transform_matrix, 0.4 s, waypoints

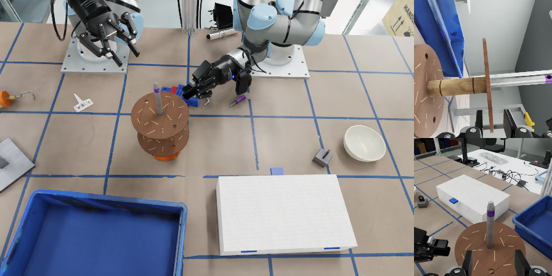R 366 -147 324, 63 60 -50, 69 -72 0, 50. L 369 1 196, 63 -78 -2, -6 -7 100, 26. Camera 878 10 813, -50 6 -86, 2 100 6
right matrix: 0.362 0.690 0.627 0.366 0.349 -0.724 0.595 -0.147 0.864 0.003 -0.503 0.324; gripper: 0.050
left matrix: 0.776 -0.059 0.628 0.369 0.624 -0.072 -0.778 0.001 0.091 0.996 -0.019 0.196; gripper: 0.026

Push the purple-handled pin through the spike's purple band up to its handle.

right matrix: 0.361 0.690 0.627 0.366 0.349 -0.724 0.595 -0.147 0.864 0.004 -0.503 0.324
left matrix: 0.728 -0.336 0.598 0.360 0.404 -0.494 -0.770 0.012 0.554 0.802 -0.223 0.215; gripper: 0.045
